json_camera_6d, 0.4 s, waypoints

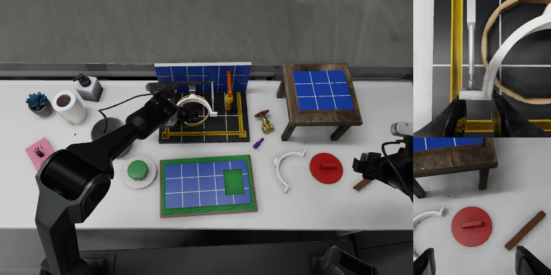R 360 47 603, 9 -20 98, 99 14 -7, 57. L -105 -61 880, -1 1 100, 100 -2 1, 21. Camera 849, 0 -42 -91
{"right": {"position": [0.360, 0.047, 0.603], "rotation": [0.119, -0.970, -0.212, 0.989, 0.136, -0.066], "gripper": 0.057}, "left": {"position": [-0.105, -0.061, 0.880], "rotation": [-0.019, -1.000, 0.012, 1.000, -0.019, 0.010], "gripper": 0.021}}

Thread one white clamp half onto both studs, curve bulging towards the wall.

{"right": {"position": [0.360, 0.047, 0.603], "rotation": [0.119, -0.970, -0.212, 0.988, 0.136, -0.067], "gripper": 0.057}, "left": {"position": [-0.107, -0.072, 0.884], "rotation": [-0.026, -1.000, 0.006, 1.000, -0.026, 0.012], "gripper": 0.000}}
